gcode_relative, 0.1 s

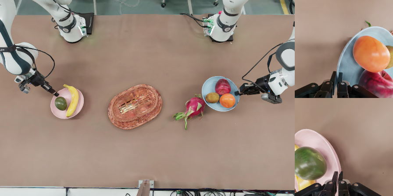R 480 -546 59, 31 42 -85, -51 -68 -53, 2. L 523 489 179, 1 -54 -84, 0 -84 54, 4. Camera 868 28 1050, -34 -2 -94, -1 100 -2

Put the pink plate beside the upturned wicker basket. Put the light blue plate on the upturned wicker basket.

T1 G91 G1 X3.2 Y18.6 Z0.0 A0.2 B-0.1 C0.6 S0.2
T2 G91 G1 X0.9 Y-20.7 Z1.9 A0.0 B0.0 C0.0 S0.0
